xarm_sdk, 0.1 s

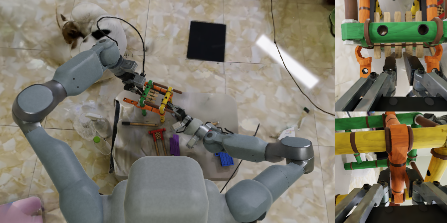R 484 5 125, 66 75 7, -3 -7 100, 20. L 521 106 136, -15 -37 -92, -92 39 0, 14. Camera -4 -2 1285, 35 -1 -94, -1 -100 0
right.set_servo_cartesian([483.7, 5.3, 125.4, 85.9, -1.5, 138.9])
right.set_gripper_position(166)
left.set_servo_cartesian([520.6, 106.2, 135.5, -180.0, -23.6, -112.8])
left.set_gripper_position(114)

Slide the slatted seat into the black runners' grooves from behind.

right.set_servo_cartesian([483.6, 5.6, 125.5, 86.0, -1.5, 138.9])
right.set_gripper_position(70)
left.set_servo_cartesian([525.6, 117.7, 132.7, -180.1, -31.4, -112.2])
left.set_gripper_position(111)
